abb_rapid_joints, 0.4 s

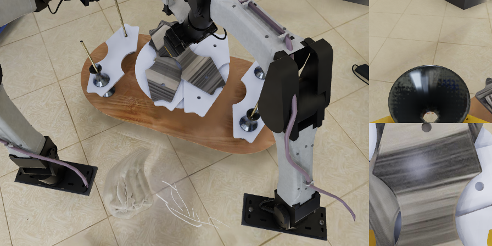R joints 38 123 116 -59 -3 -10, 396 16 312, 28 30 -91, 76 -65 2, 76. L joints 8 102 75 -2 47 22, 498 254 390, 69 -64 -33, -68 -73 -1, 20. Camera -101 -75 875, 41 8 -91, 18 -98 -1
T_ROB_R: MoveAbsJ [38.4,123.1,115.9,-58.9,-2.8,-10.3], vmax, fine, tool0;
T_ROB_R: g_MoveTo 76.1;
T_ROB_L: MoveAbsJ [7.5,102.1,75.1,-1.6,46.8,22.0], vmax, fine, tool0;
T_ROB_L: g_MoveTo 19.9;

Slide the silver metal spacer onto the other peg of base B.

T_ROB_R: MoveAbsJ [38.5,123.2,115.6,-59.0,-2.6,-10.4], vmax, fine, tool0;
T_ROB_R: g_MoveTo 76.5;
T_ROB_L: MoveAbsJ [7.7,103.6,74.7,-1.3,46.9,22.1], vmax, fine, tool0;
T_ROB_L: g_MoveTo 15.4;
